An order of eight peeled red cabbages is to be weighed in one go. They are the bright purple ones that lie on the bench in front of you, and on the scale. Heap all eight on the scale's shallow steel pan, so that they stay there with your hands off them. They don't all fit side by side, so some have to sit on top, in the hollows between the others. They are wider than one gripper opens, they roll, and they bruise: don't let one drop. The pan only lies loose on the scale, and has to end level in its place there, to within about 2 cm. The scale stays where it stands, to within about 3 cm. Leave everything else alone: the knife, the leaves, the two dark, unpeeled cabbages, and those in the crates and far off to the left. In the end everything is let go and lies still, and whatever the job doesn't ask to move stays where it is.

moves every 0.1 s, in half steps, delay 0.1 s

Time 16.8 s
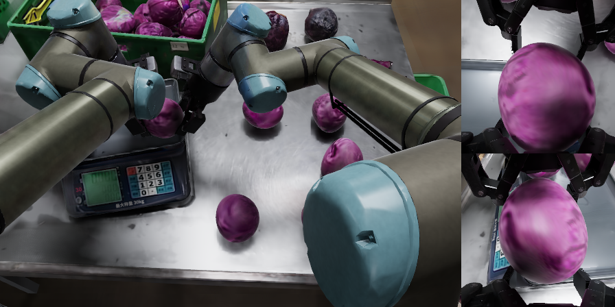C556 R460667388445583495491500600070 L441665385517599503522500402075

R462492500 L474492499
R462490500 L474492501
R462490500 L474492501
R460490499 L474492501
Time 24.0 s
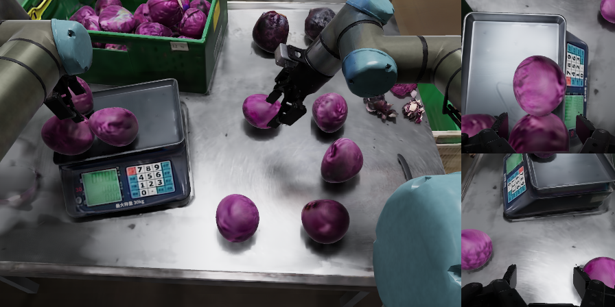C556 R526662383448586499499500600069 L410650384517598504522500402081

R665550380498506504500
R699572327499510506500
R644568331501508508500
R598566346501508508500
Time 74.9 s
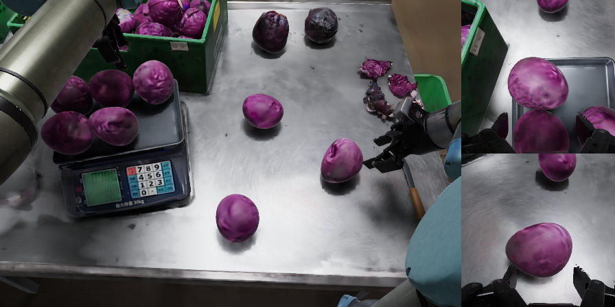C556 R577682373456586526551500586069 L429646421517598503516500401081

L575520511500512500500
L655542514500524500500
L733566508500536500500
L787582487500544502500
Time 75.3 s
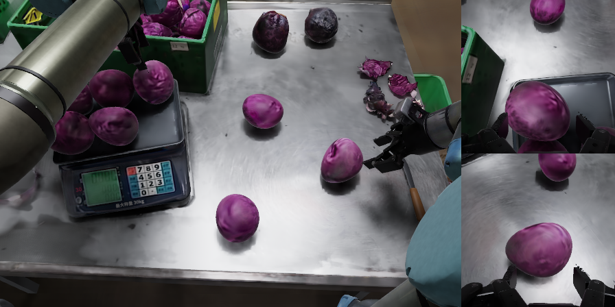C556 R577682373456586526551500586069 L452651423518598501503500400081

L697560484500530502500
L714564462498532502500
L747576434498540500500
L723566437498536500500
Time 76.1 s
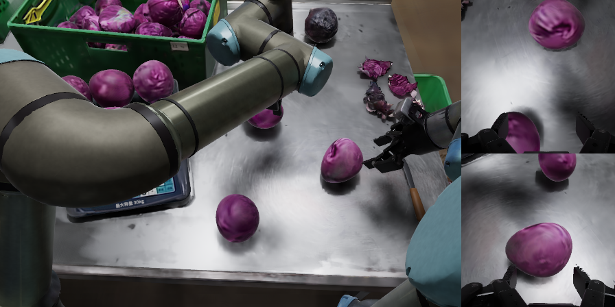C556 R577682373456586526551500586069 L535675399516598493458500409081

L620546417500520502500
L621546413500522502500
L549524461500510502500
L511508491
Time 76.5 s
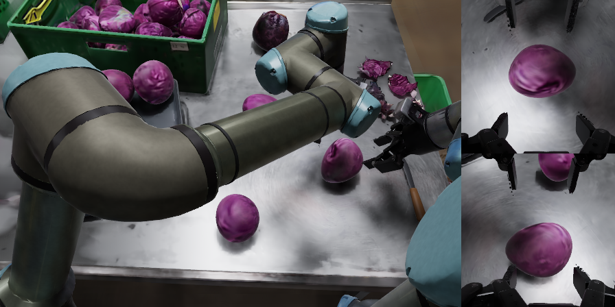C556 R577682373456586526551500586069 L551680387515599491449500414081

L500504500
L500506500
L500506500
L500504500
hold
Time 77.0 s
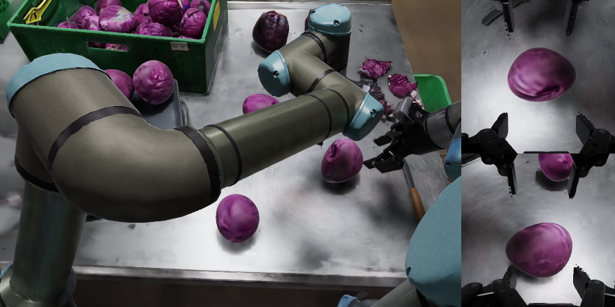C556 R577682373456586526551500586069 L552681387515599491449500414081

hold
R500510500 L500514498
R500520500502500502500 L500526498
R500528498 L500534498
R500528500502500504500 L502532500
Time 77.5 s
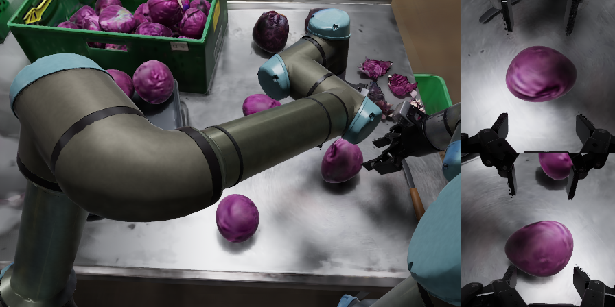C556 R577685373455585527551500586069 L551685387515599491449500414081

R500528500502500504500 L502532500
R500528500503500506500 L502532500
R500526500 L500534498
R500524500 L500530498500502500500
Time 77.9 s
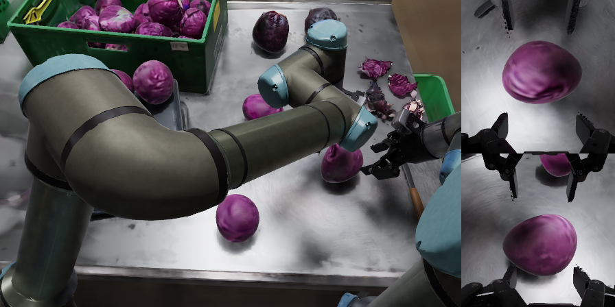C556 R577691373453583528551500586069 L552690387515599491449500414081

R500526500 L500530500
R500530500 L502530500
R500534500 L502534500
R500532500 L500532500
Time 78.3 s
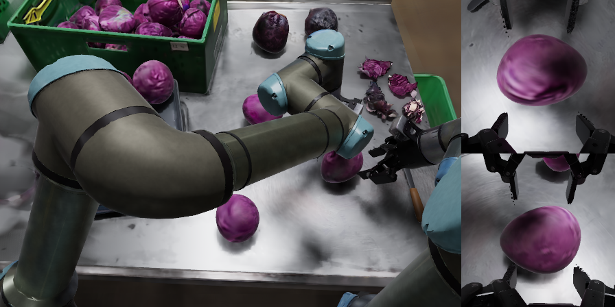C556 R577696373453583528551500586069 L552696387515599491448500415081

R500532500 L500532500
R502532500 L500532500
R500534500 L500534500
R500530500 L500532500
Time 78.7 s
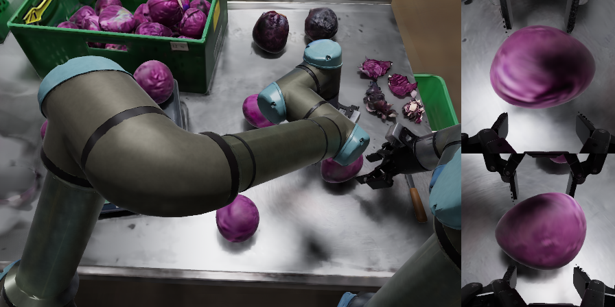C556 R577702373453583528551500586069 L552702387515599491448500415081

R500524500 L500524500
R500516500 L502518500
R491512505 L511512495
R483508510 L519510490
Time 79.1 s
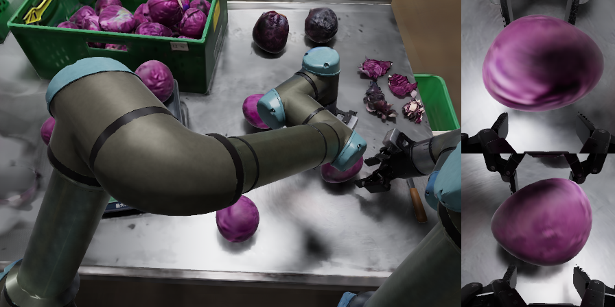C556 R577705373453583528551500586069 L552706387515599491448500415081

R483506510 L517504490
R487500509 L515500494
R489498509 L515498494
R489498509 L515498494
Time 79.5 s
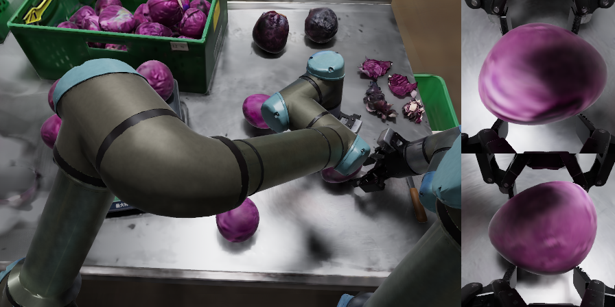C556 R574706374452583528551500586069 L555707385514599491448500415081

R491498505 L513496493
R494496503 L509496495
R496494502 L509494495
R494482503 L506482497
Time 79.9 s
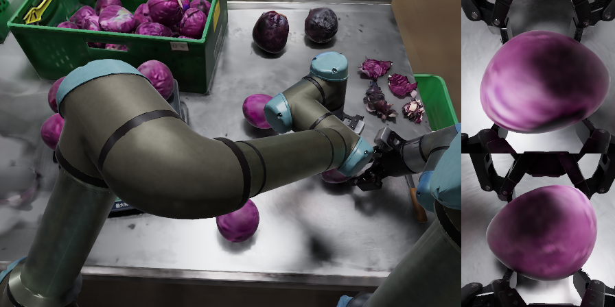C556 R573706375453584528551500586070 L555707385514599491448500415081

R494472503 L504470496
R491462505 L504460498
R492464503 L504458498
R487468505 L500464498
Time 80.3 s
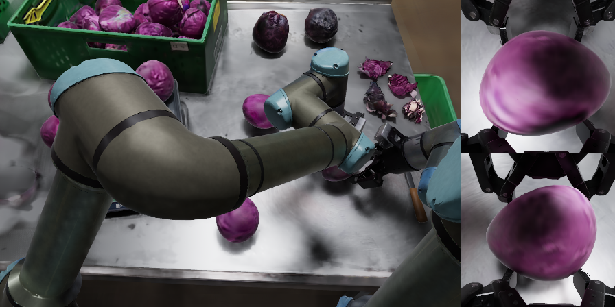C556 R572702375453584528551500586070 L555703385514599491448499415081

R483474504 L496470500
R487484505 L498480500
R492490503 L504486498
R496496504 L506490497
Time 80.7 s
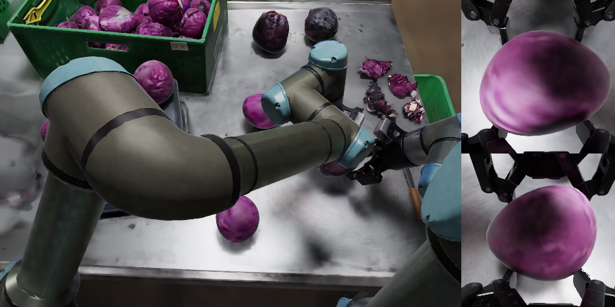C556 R571699375453584528551500586070 L553700385514599491448500415081

R496496504 L508490497
R496496504 L508490497
R496496504 L508492497
R496496504 L508492497
R496496504 L508492497
R498496504 L508492497
R498496504 L508492497
R496496504 L508492497
R496496504 L508492497
R496496504 L508492497
R485492504 L496488498
R473488505 L486484498
R469486507 L482482500
R469486507 L482482500
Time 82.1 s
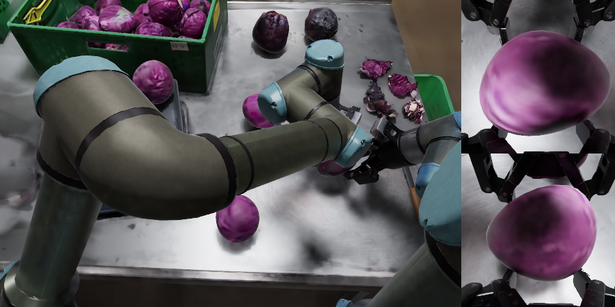C556 R568698375453584528551500586070 L550699385514599491448500415081

R469486507502498502500 L480482500498498498500
R465484506 L476480499
R465484508 L478480499
R465484508502496502500 L476482499500498496500
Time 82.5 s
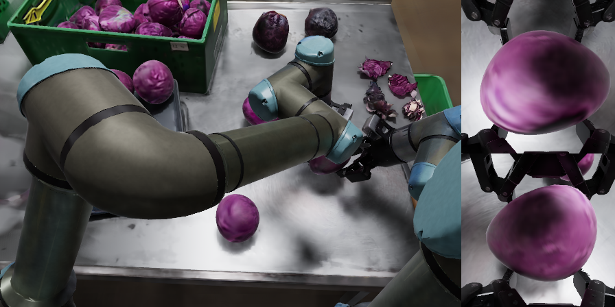C556 R563696376452583527550501586070 L545697386514599491449499414081

R467484508 L478482499
R467482508 L478480499
R467482506 L480482500500498498500
R467484508502496500500 L478482499
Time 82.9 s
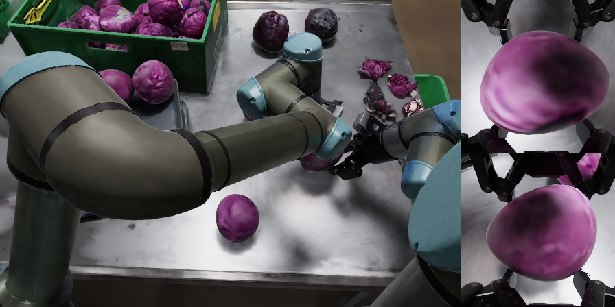C556 R557695377451583527549501587070 L539695386514599491450499413081

R467484508502494500500 L478482499500496498500
R467484508502494500500 L476482499500496498500
R467484508502494500500 L476482499500494498500
R467484508502494500500 L478482499500494498500
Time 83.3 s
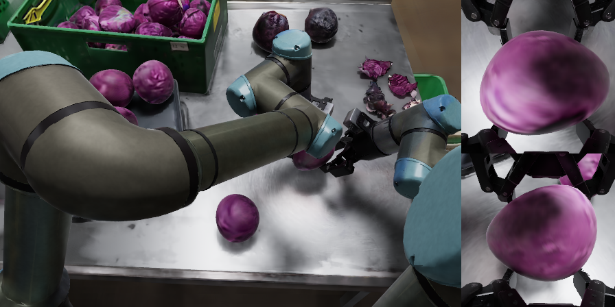C556 R552693378451583525546501589070 L534693386514599492453499412081

R467484508502494500500 L478480499500494498500
R467484506502494502500 L476482499
R467484506502494502500 L478482499500496498500
R467484508500494502500 L478482499500494496500
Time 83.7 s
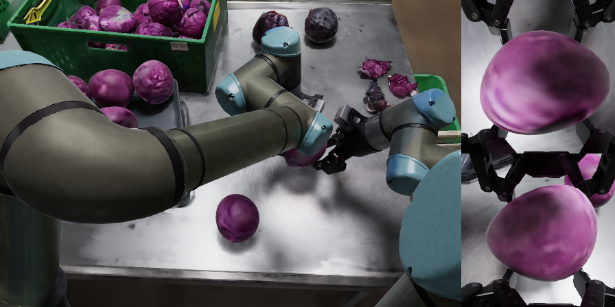C556 R547691379450583524543500590070 L528691387514599492455499411081

R467486508500492500500 L476484499500492498500
R467486508500492500500 L476482499500492498500
R467486508502492500500 L478482499500494498500
R465486508502492502500 L476482499500494498500
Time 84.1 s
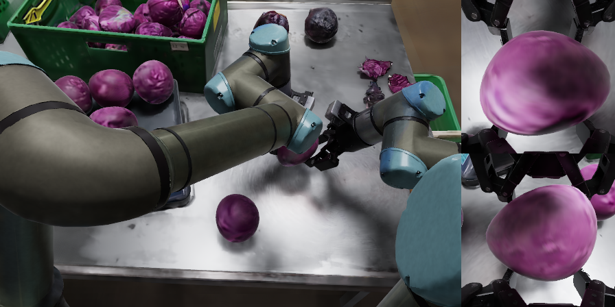C556 R541689380449583521539500592070 L523689387515599493460499408081

R465486508502492502500 L476484499500494498500
R465486508500492502500 L476482499500492498500
R467486506500492500500 L478484499500492498500
R467486508500492500500 L478482499500492496500
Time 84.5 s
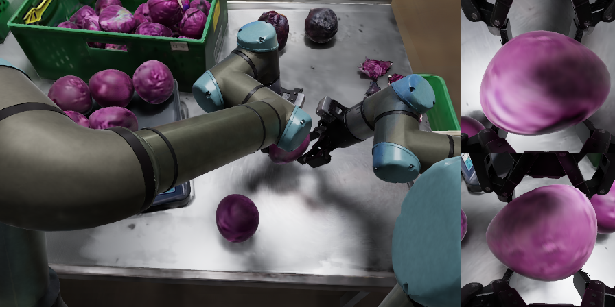C556 R536687381448583519535501594070 L517688387515599494464499407081

R467486506502492500500 L478484498500492496500
R465486508502490502500 L476482499500492496500
R467486508502490502500 L476482497500492498500
R465486508500490502500 L476482499500492498500
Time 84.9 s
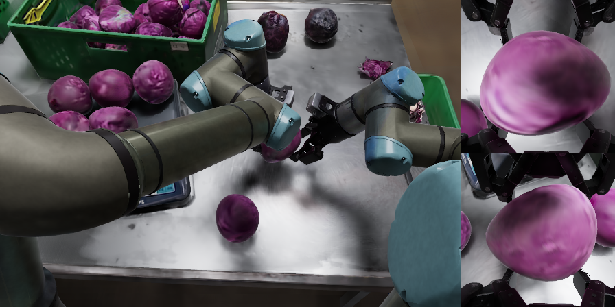C556 R531685382447583516530500595070 L511686387516599494469500405081

R465486508500492502500 L476482499500492498500
R465486508500490502500 L476482499500492498500
R467486508502490502500 L478484499500492498500
R465486506502490500500 L478484498500492498500
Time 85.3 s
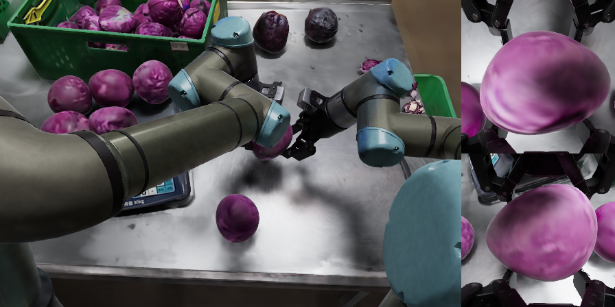C556 R526683383446583513524501597070 L506684387516599495474500403081

R465486508502492500500 L476484499500492498500
R463484508500490500500 L474482499500492498500
R465486508500490502500 L476482499500492498500
R465486508500490502500 L476482499500490498500
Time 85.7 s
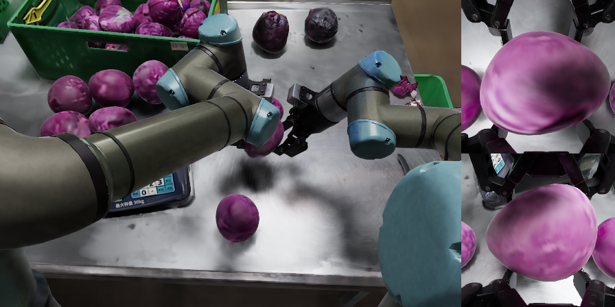C556 R520681384446583510519501598070 L499682388516599496480500402081

R465486508502490502500 L476484499500490498500
R463484508502490502500 L476484499500490498500
R465486506502490502500 L478484499500492498500
R465486506500492502500 L476484499500492498500
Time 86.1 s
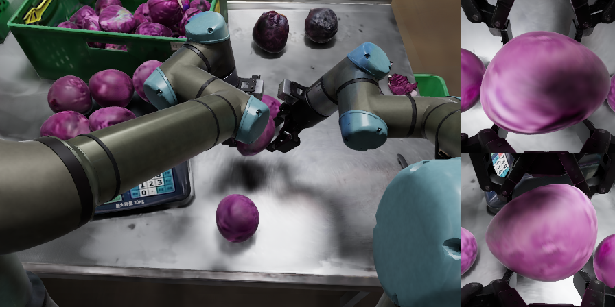C556 R514680385445583507513500599070 L494680388516599497486499401081

R465486506500490502500 L476484499500492498500
R463486506500490502500 L476484499502492498500
R463486508502490502500 L476484499502492498500
R463484508502492502500 L476482501502492498500
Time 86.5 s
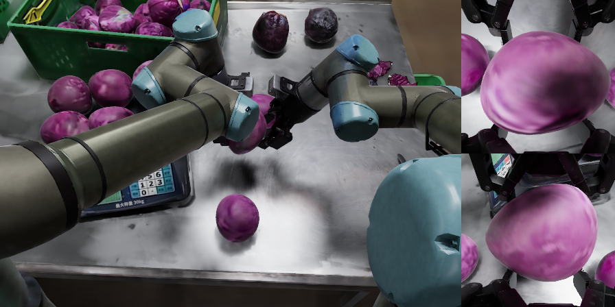C556 R510678386445583504508500600070 L489679388516599498491500400081

R463484508502492502500 L476482501500492498500
R463484506500490500500 L476482499500492498500
R463486506500490500500 L476484499500492498500
R465486506500490500500 L478484499500492498500
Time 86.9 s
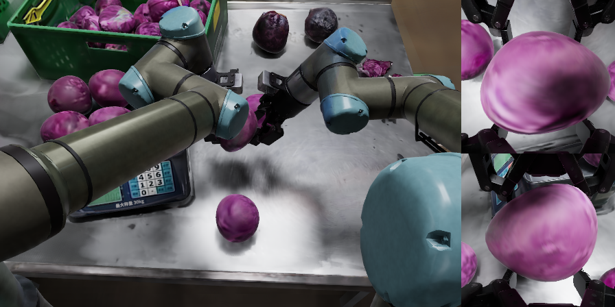C556 R504676388445583501503500600070 L484676388516599499496500400081

R465486506500492502500 L478484499500492498500
R463486506500492502500 L476484499500492498500
R461486506502492502500 L476484499500494498500
R461486506502492502500 L476484501500494498500
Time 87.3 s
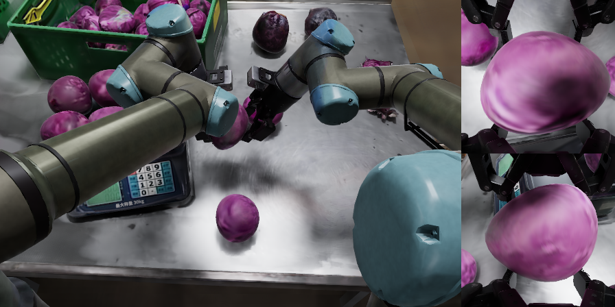C556 R498674389445583498497500600070 L478674388516599500501500400081

R463484506502492502500 L476484501500494498500
R463484506500492502500 L476484501500492498500
R463486504500492502500 L478484499500492498500
R463486504500494502500 L476486499500494498500
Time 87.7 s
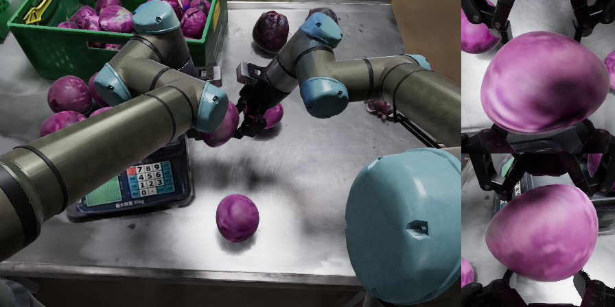C556 R493673390445583496493500600070 L473673388516599500506500400081

R463486504500494502500 L476484501502496498500
R461486504 L476484501502496498500
R461486506500494502500 L476484501500494498500
R461486504500494502500 L476486501
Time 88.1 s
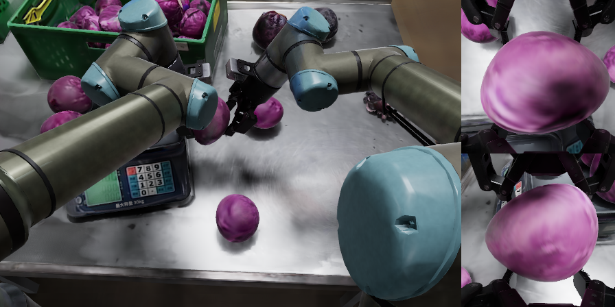C556 R488671391445583494491501600070 L467671388516599502509500400081

R461484506502492502500 L476484501500494498500
R463484504502494502500 L478484501
R463484504 L478484501502496498500
R463486504500496502500 L477486503
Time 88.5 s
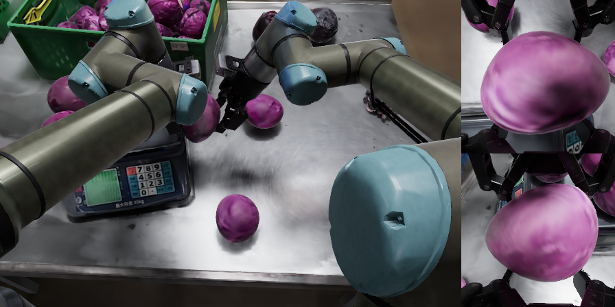C556 R482669391445583493487500599070 L462669389516599502512500401081

R461488504 L475486503500498498500
R459488503 L473488503
R461488504500498502500 L475486503500498498500
R461486504 L475486503
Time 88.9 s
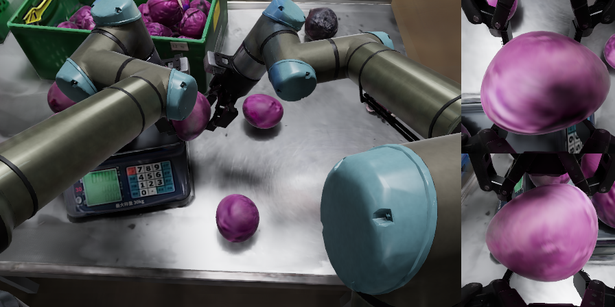C556 R476668392445583492486500599070 L456668389516599502513500401081

R461488504500496502500 L475486503500498498500
R461488504 L475486503
R461488504 L475486503500498496500
R464488502 L475488503
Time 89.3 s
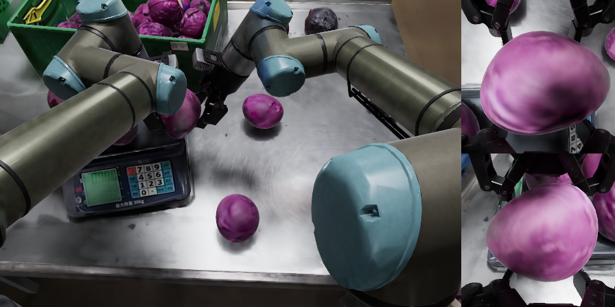C556 R471666393445583491484501599070 L450667390516599502514500401081

R461490504 L475488503
R461492504 L475490503
R459490503 L473488505
R461490504 L475490505
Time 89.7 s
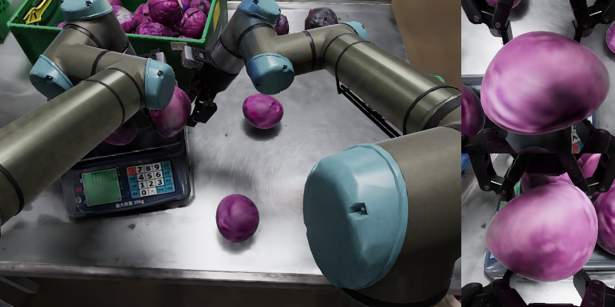C556 R464666394445583491484501599070 L444666390517599502515499401081

R466500502 L479498504
R470510503 L483508504
R478520501 L492520503
R486526500 L500526502
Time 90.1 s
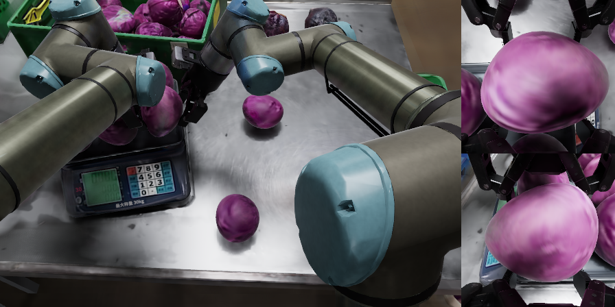C556 R460668394445583491484501599070 L440667391517599502515500401081

R490528499 L504530500
R492524497 L504526498
R492520499 L506522501
R494518499 L506520501
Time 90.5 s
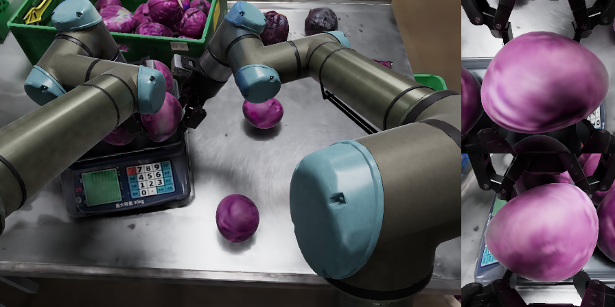C556 R460673394445583491484501599070 L440673391517599502515500401081

R494516499 L506518501
R494512497 L506514499
R494508499 L506510499
R494508499 L504510498
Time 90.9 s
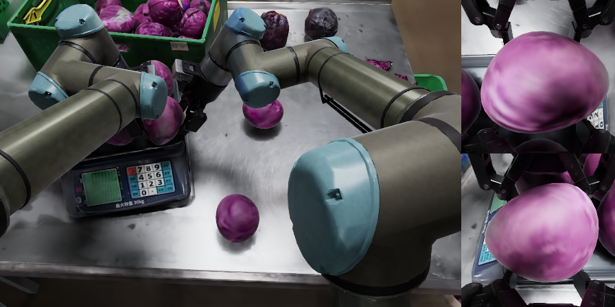C556 R460676394445583491484501599070 L440676391517599503515500401081

R500506500 L500508500
R504504502 L496506498
R508502503 L492502497
R509498505 L490498497
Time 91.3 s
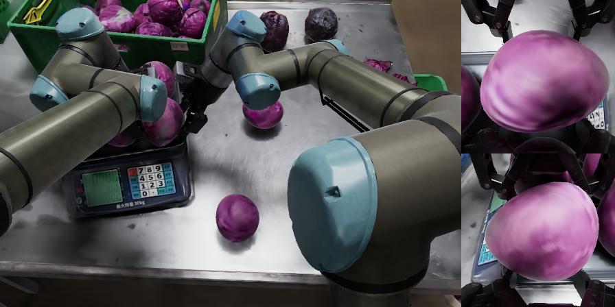C556 R460677395445583491484500599069 L439677391517598502515500401081

R516490504 L486488498
R520480504 L484478496
R518476504 L486476498
R508470503 L494472499
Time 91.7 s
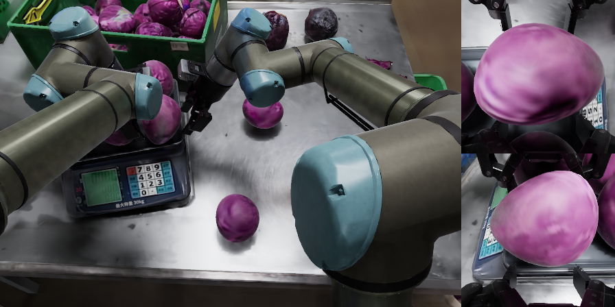C556 R463675395445583490484501599070 L437675390517598502515499401081

R502466502 L500468502
R500458502 L500462502
R500460500 L500462502
R500460502 L500462500
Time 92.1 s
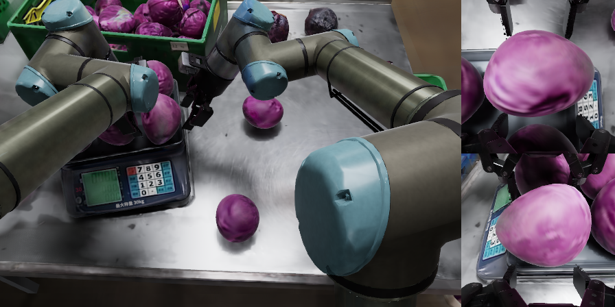C556 R463670395445583490484501599069 L436670390517598502515499401081

R500460502 L500462500
R500460502 L500462500
R502462500 L500464502
R502462500 L500464502
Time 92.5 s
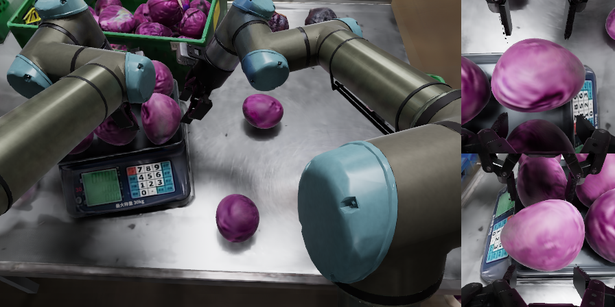C556 R464664395445583490484501599069 L436664390517598502515499401081

R500460502 L500464502
R500458502 L500462500
R500460502 L500462500
R500468500 L500470500
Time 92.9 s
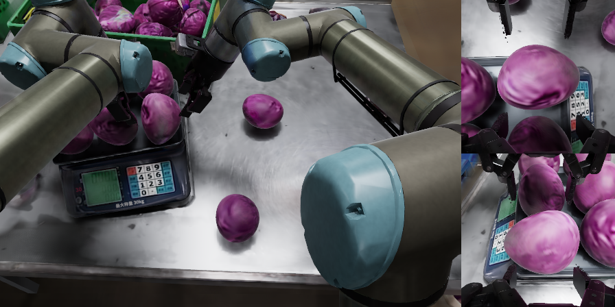C556 R464658395445583490484501599069 L436658390517598502515499401081

R500468500502500500468 L500470502502500500490
R500466500502500500468 L500468502502500500490
R500462500502500500469 L500464502502500500490
R500474500500498500485 L502478500
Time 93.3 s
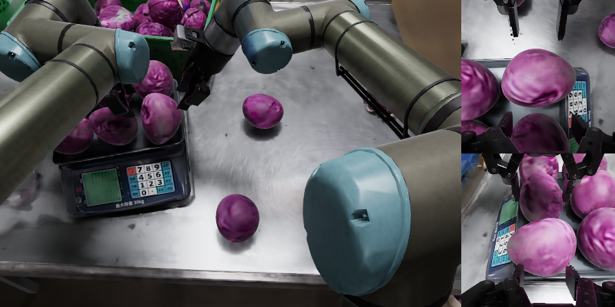C556 R464653395445583491484500599038 L436653390517598502515500401070

R500486500 L502488500
R500494502 L502496500
R500498502 L500496500
R500498500 L500496500
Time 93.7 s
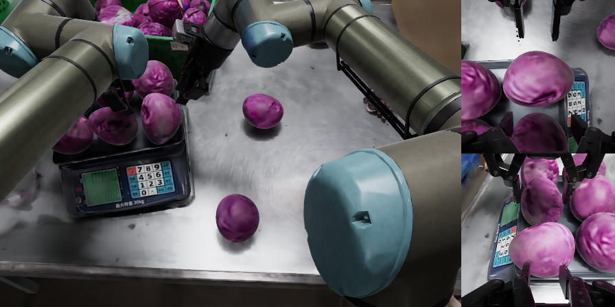C556 R464651395445583490483500599038 L436652390517598503514500401070

L500496500
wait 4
R504500496500502500500
R520502486500504498500
R543508473500508496500
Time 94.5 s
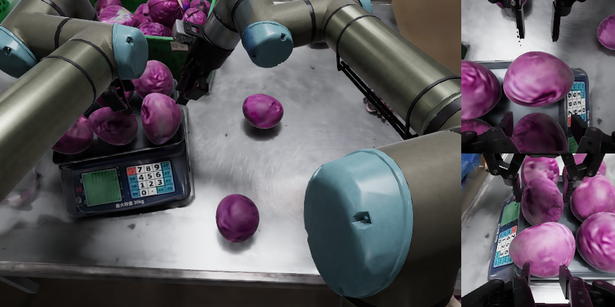C556 R465652394445583491484501599038 L436651390517598503515500401070

R568514455503510494500
R583522439503512492500
R596528420501514490500
R603538405499518488500
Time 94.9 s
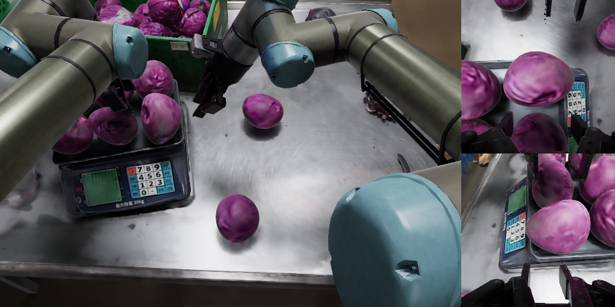C556 R478655384448586495491500600038 L436651390517598503515500401070

R607546393501518488500
R606556383501518488500
R600560379501518490500
R592566378499520490500
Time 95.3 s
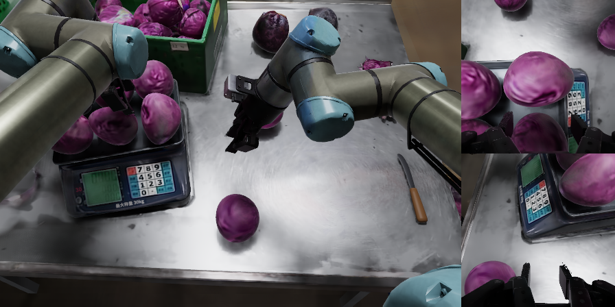C556 R498665363455589501503501600038 L436651390517598503515500401070

R582566383499518490500
R571564393499514490500
R557556408501512492500
R540546430501510494500
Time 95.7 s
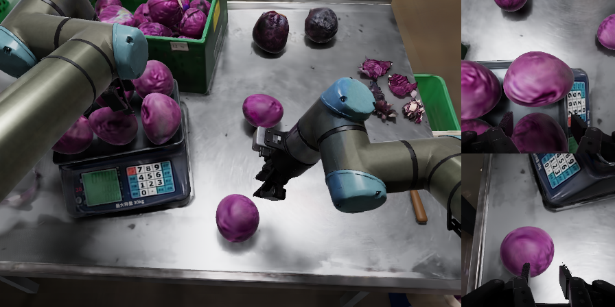C556 R511677343460592504512501599038 L436651390517598503515500401070

R523528456500506496500
R510512483
R504502496
hold
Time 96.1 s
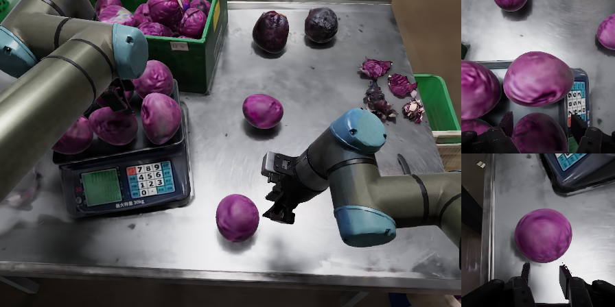C556 R514680337462592505515500599038 L436651390517598503515500401070

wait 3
L544496467500506496500
L630494384500520484500
L694498301499534472500
L636502348500526480500
